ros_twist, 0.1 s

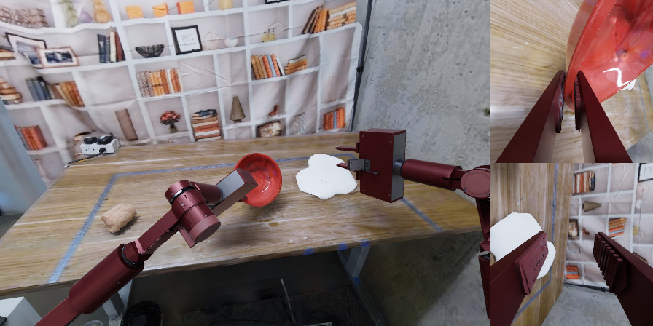R 749 -276 206, 86 41 -30, 27 13 95, 41. L 723 7 81, 70 -37 -61, 14 -77 63, 7. Base. Camera 175 0 524, 86 0 -51, 0 -100 0

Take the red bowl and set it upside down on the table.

right_twist: {linear: {x: -0.090, y: 0.193, z: 0.012}, angular: {x: 0.06, y: 0.00, z: 0.06}}
right_gripper: {position: 0.041}
left_twist: {linear: {x: -0.015, y: -0.056, z: 0.014}, angular: {x: 0.41, y: -0.81, z: 0.00}}
left_gripper: {position: 0.000}
cmd_vel: {linear: {x: 0.000, y: 0.000}, angular: {z: 0.00}}
